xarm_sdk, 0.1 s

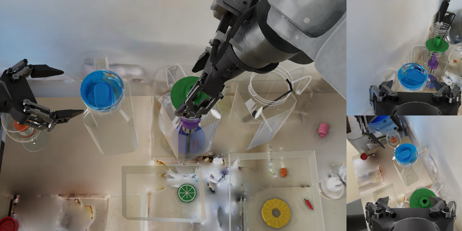R 428 -64 343, 10 42 -90, 93 -36 -6, 89. L 455 141 297, 37 -70 -61, -88 -47 0, 89. Camera 115 -36 962, 40 -1 -92, -2 -100 0
right.set_servo_cartesian([427.8, -64.1, 343.4, -176.0, -25.3, 67.1])
right.set_gripper_position(850)
left.set_servo_cartesian([455.0, 141.0, 297.4, -180.0, -52.1, -61.9])
left.set_gripper_position(850)

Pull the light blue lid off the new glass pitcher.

right.set_servo_cartesian([441.6, -15.4, 308.3, -176.2, -36.7, 67.2])
left.set_servo_cartesian([455.1, 141.2, 297.5, -179.9, -52.1, -61.9])
